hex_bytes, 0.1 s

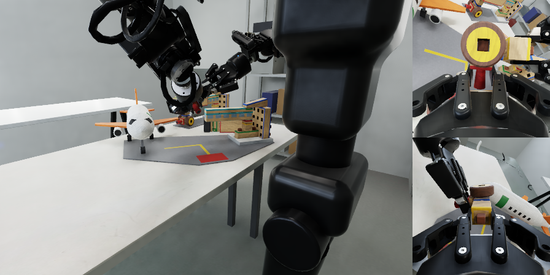R -4 72 758, -80 54 -24, -52 -44 74, 32. L -34 121 720, 11 52 85, 80 -55 24, 31. Camera 296, 0 29 96, 100 0 0

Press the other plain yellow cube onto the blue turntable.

7FD81E7FA7EA8007FEFFF800800800800800800FFA
